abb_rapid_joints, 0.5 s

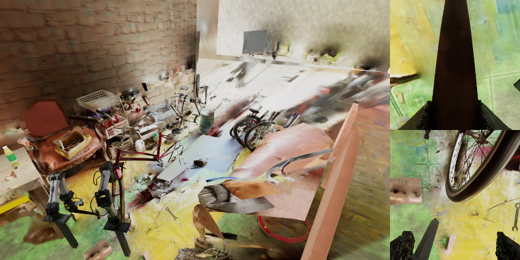R joints 22 77 88 -84 -8 -31, 233 -158 727, 20 23 -95, 80 -60 3, 69. L joints 21 148 41 18 7 70, 226 342 247, 6 -12 -99, -75 -66 3, 36. Camera -818 -1054 2013, 84 11 -53, 13 -99 0
T_ROB_R: MoveAbsJ [22.2,77.5,88.1,-84.0,-7.8,-30.7], vmax, fine, tool0;
T_ROB_R: g_MoveTo 69.3;
T_ROB_L: MoveAbsJ [21.4,147.8,40.7,18.1,6.9,70.3], vmax, fine, tool0;
T_ROB_L: g_MoveTo 36.3;

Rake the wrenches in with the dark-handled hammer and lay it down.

T_ROB_R: MoveAbsJ [32.6,77.8,84.7,-83.9,-8.8,-36.0], vmax, fine, tool0;
T_ROB_R: g_MoveTo 68.1;
T_ROB_L: MoveAbsJ [18.3,148.8,43.0,28.7,9.4,37.8], vmax, fine, tool0;
T_ROB_L: g_MoveTo 0.0;
